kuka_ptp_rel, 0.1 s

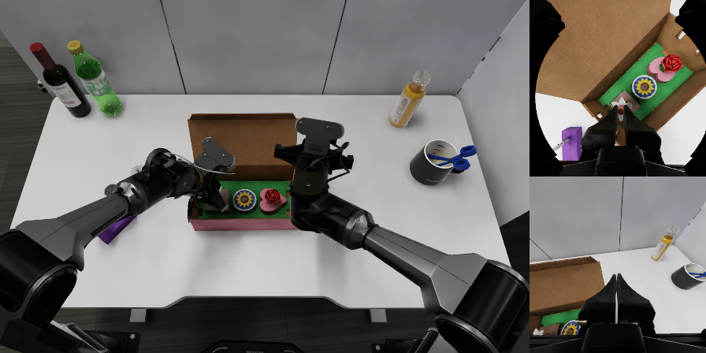R joints 49 98 -67 -71 51 98, 395 -108 235, 86 -14 -50, -17 -99 -1, 0. L joints -31 99 -62 2 33 13, 344 111 103, 33 -19 -92, -68 -72 -10, 9. Camera -7 -13 853, 45 1 -89, 2 -100 0

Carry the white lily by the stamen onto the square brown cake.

L: GRIP(2.8)
